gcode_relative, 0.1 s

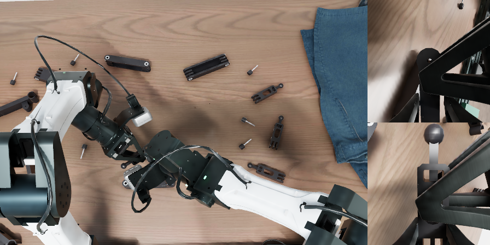R 249 110 109, 45 56 -70, 59 40 70, 21. L 238 135 107, -37 -65 -67, -61 -37 70, 23. Camera 30 19 907, 34 1 -94, -2 -100 -2

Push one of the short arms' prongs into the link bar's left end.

T1 G91 G1 X0.0 Y0.0 Z0.0 A0.0 B0.0 C0.0 S10.2
T2 G91 G1 X0.1 Y1.1 Z0.0 A0.0 B0.0 C0.0 S8.3
